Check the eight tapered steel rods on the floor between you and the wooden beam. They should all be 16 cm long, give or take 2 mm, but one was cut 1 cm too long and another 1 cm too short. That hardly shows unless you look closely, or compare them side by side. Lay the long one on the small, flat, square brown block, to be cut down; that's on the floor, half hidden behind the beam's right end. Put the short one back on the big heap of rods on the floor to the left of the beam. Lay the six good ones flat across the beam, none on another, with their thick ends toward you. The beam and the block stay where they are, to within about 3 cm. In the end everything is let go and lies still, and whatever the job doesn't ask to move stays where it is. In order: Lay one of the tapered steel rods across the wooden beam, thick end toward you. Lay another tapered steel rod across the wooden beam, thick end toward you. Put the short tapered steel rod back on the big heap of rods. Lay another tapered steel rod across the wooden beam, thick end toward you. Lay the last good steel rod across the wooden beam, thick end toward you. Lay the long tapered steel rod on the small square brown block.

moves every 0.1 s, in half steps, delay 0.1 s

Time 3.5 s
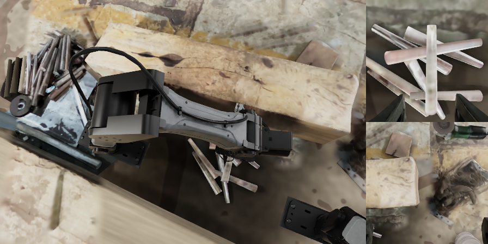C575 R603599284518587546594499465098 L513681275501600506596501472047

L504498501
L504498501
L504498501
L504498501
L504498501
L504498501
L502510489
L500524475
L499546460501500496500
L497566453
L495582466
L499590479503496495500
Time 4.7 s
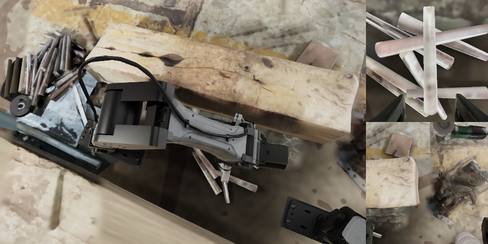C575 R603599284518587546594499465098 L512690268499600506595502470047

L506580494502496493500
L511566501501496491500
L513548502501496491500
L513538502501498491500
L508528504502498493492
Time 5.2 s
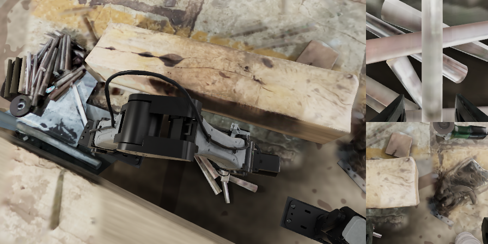C575 R603599284518587546594499465098 L512702267500600506596501472047

L504522505503498495492
L499514504503498497460
L497508505503500497461
L497506505503500497482
L497506505503500497481
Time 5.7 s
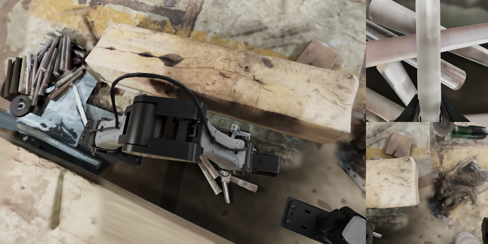C575 R603599284518587546594499465098 L513704267501600506596500472019

L497506505503500497482
L497506505
L497504505
L496506506
L496504506
L496504506
L496506506
L496506506
L496504506
L494506506
L494504506
L496488506
L496472506
R486514503498498501500 L497428505
R472526505 L497384505
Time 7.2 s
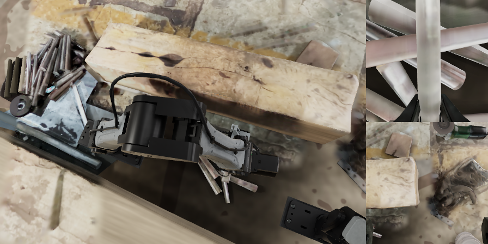C575 R603599284518587546594499465098 L512704267501600506596500472019

R435562514494490502491 L493326517501500497490
R408584516494488502491 L496284527
R384600520492482503486 L480280560498500494490
R381604521492484503491 L455296593496502499490
R376602521492482501487 L415344630496502506490
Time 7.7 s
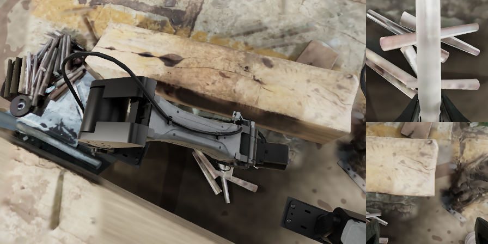C575 R582618286508591540598499482082 L512672274506600505597496474019

R374602519492482501491 L392380644493506511490
R368594511492480501487 L383416647492510509490
R362590504489480499491 L378442647490516508490
R356584494485478499487 L382462645489518506490
R351580483483478499491 L390472645490520501490
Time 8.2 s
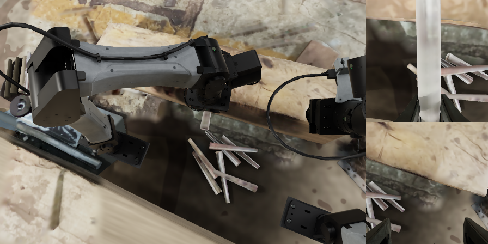C575 R551638286499595531600499507062 L491659308499600501598501481019

R349564464482478498488 L399478644491524499490
R347550448482476496492 L402482643492524496490
R347542435482476496487 L413496635494526496490
R347532434484476495491 L426512632496524493490
R356550435485478494494 L459524590497524492490
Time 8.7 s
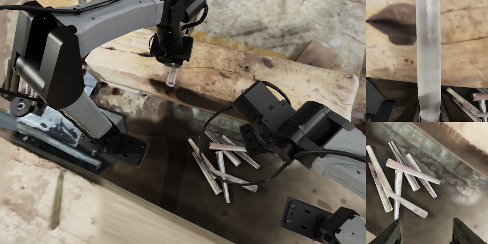C575 R517650275495598517594499533042 L469661338496600495598503480019

R364574434484478495500 L486530558501522491490
R390614442483480493500 L510510528505518490490
R406638454484482495500 L516496516507514489490
R431650471487484498500 L511488507506508492490
R451656481489484499500 L508488504504506492490
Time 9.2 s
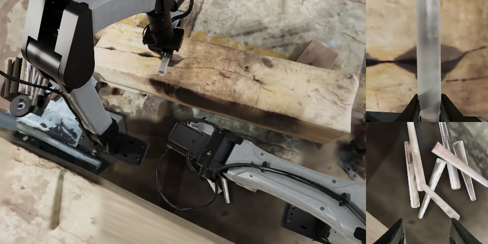C575 R495672264499600506587498549041 L466667345497600495596501473019

R475626487494490500500 L507486502502504493490
R485596492496492501500 L507484502502502493490
R487550494499494503500 L507484502503502495490
R492524494499494503500 L505484503503502495490
R501514491497494499500 L504484505
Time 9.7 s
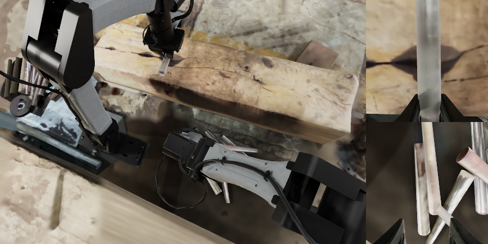C575 R491688264497600505586500551041 L466667345498600494596500471019

R510512486496494495500 L503486503
R514514485494496494500 L503486503
R516514484494496494500 L501488504
R516512484496496493500 L501494504
R514512487496498493500
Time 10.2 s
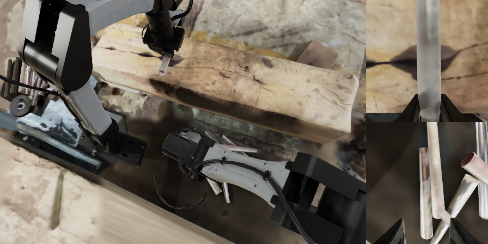C575 R491689263497600504585500552041 L467665345500600495596499471019

R510506492496498495500
R508502497
R504500499
hold
hold
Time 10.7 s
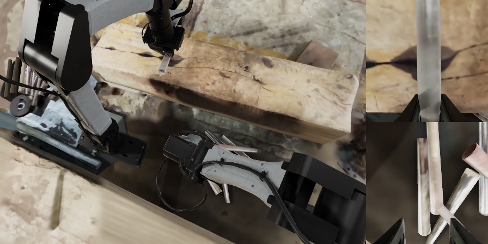C575 R492690262499600502585499553041 L467665345500600496596499471019

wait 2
R499498503
R497498503
R497498503
R497498503
R497498503
R505502484 L498522501
R513506464 L498544501
R528516440 L497566503
R532520420503502503500 L496584499
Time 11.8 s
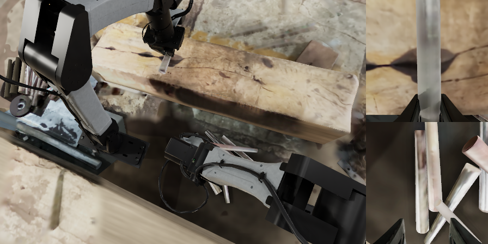C575 R496693257503600501584497554041 L467667346501600497596498471019

R518532435508504510500 L495578497
R499546458509506514500 L498562501
R484554489510508516500 L499536504502500499518
R480560504509508514500 L499524503502500499518
R485558507508506510500 L495520497500500500515
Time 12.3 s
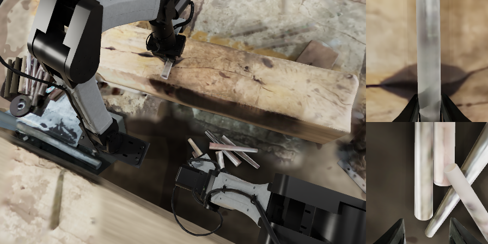C575 R500703247502600501584498554041 L467675346500600496596498471036

R489548506507504508500 L494520494
R487538506506504506500 L493520492
R490534508506504506500 L493520492
R494526506506504504500 L492518490
R494518506506502504500 L496514493
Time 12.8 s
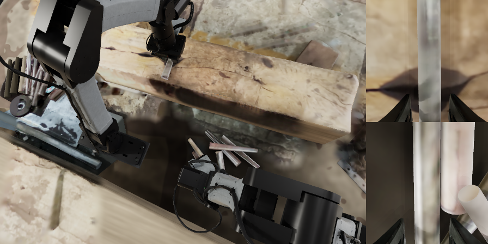C575 R499712247501600502585499553041 L467676346501600497596498471036

R493506504506502504460 L496510495
R495502504506502504460 L499506498
R497500503503502503479 L499506496
R497500503503502503479 L499504496
R497500503503502503479
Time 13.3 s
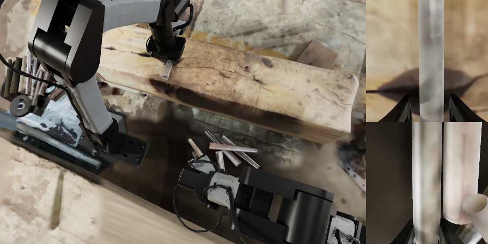C575 R499712247500600502585499553022 L466677346500600496596498471036

R497500503
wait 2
R501486502
R501472502
R499436503
R497400503
R497348509503508503490
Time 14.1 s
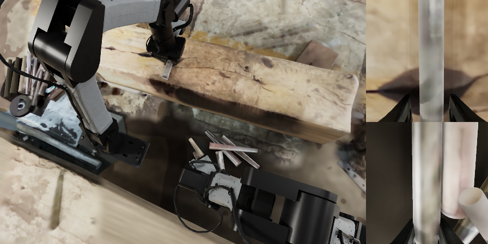C575 R500708247500600502585499553022 L466677346500600496596498471036

R498318513503514503490
R517306524502526499490
R535306535501534497490
R573324553498542494490 L499482498
R600340565497546491490 L499464498
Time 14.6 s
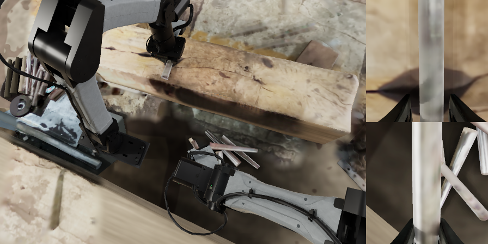C575 R500675253495600504592503540022 L466677346500600496596498471036

R626368580496548489490 L501422496500506500500
R632390586495548491490 L506380498502512499500
R639418594496546495490 L531368466507526496500
R639436599497542497490 L547376425511538494500
R634452603500538500490 L563418369508556497500
